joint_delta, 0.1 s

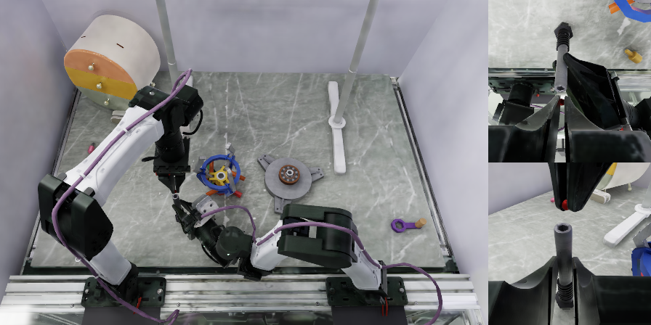R joints 79 123 49 83 35 -4, 189 173 120, 71 69 12, 70 -72 -1, 16. L joints -28 93 90 -88 0 -29, 209 175 191, -2 0 -100, 0 -100 0, 6. Camera -175 42 954, 51 -4 -86, -1 -100 4

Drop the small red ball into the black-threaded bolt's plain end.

R498520503517492497484 L506490460529501506494
